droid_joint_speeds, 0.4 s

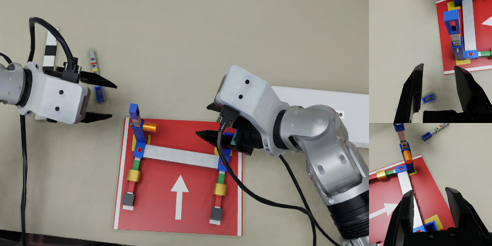R joints -61 -48 41 5 37 35 52, 319 -12 117, 14 80 -58, 99 -17 1, 38. L joints -51 72 -50 11 -34 -14 -54, 316 140 116, 29 -72 -63, -92 -3 -39, 39. Camera 99 -29 689, 34 8 -94, 23 -97 0

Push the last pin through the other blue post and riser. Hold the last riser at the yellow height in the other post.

[0.28, -0.28, -0.23, -0.11, 0.13, -0.02, -0.15, 0.55, -0.19, -0.07, -0.12, 0.03, 0.63, -0.10, 0.03, 0.53]
